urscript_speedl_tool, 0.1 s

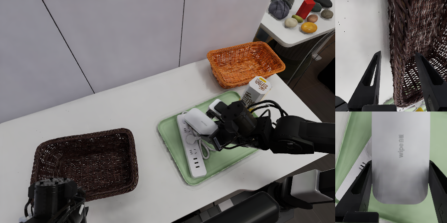R 132 550 258, -45 76 46, 72 1 69, 60. L -226 560 52, -10 90 43, -17 -44 88, 41. Camera 666, 0 86 51, 100 0 0

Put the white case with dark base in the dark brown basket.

speedl(in_tool([0.091, -0.151, 0.023, 0.22, 0.08, -0.21]), a=5) # right
rq_move(144) # right
speedl(in_tool([0.004, -0.004, -0.026, 0.00, 0.00, 0.00]), a=5) # left
rq_move(141) # left
